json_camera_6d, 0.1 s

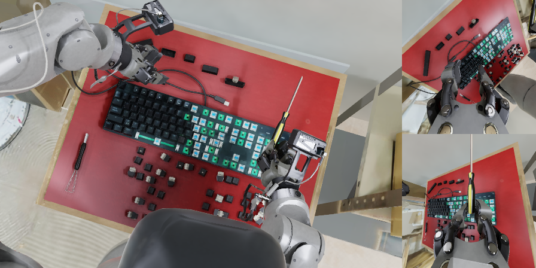R 155 25 1102, -2 -69 73, 86 36 36, 16. L -90 -130 1089, 54 14 83, 51 73 -46, 36. Camera 1218, 0 -17 -99
{"right": {"position": [0.155, 0.025, 1.102], "rotation": [0.509, -0.631, -0.585, 0.860, 0.358, 0.363], "gripper": 0.016}, "left": {"position": [-0.090, -0.130, 1.089], "rotation": [0.671, -0.667, -0.324, 0.506, 0.731, -0.457], "gripper": 0.036}}

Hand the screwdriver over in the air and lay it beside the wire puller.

{"right": {"position": [0.120, 0.006, 1.100], "rotation": [0.518, -0.595, -0.614, 0.841, 0.223, 0.493], "gripper": 0.000}, "left": {"position": [-0.064, -0.108, 1.065], "rotation": [0.513, -0.780, -0.358, 0.532, 0.616, -0.581], "gripper": 0.041}}
